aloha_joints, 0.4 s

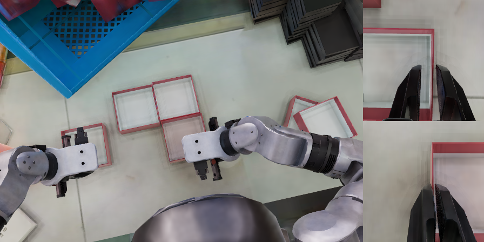R joints -34 -51 49 -33 23 46 37, 176 -21 28, -1 64 -77, 100 1 -1, 2. L joints -39 88 -57 -13 -25 8 -53, 200 186 30, -1 -43 -90, -100 1 1, 14. Camera 105 16 708, 22 -5 -98, -21 -98 0
[-0.677, 1.539, -0.993, -0.221, -0.444, 0.138, -0.929, 0.17, -0.596, -0.893, 0.857, -0.571, 0.403, 0.801, 0.654, 0.03]

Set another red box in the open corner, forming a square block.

[-0.670, 1.536, -1.002, -0.208, -0.432, 0.129, -0.929, 0.00, -0.598, -0.887, 0.860, -0.566, 0.404, 0.804, 0.655, 0.01]
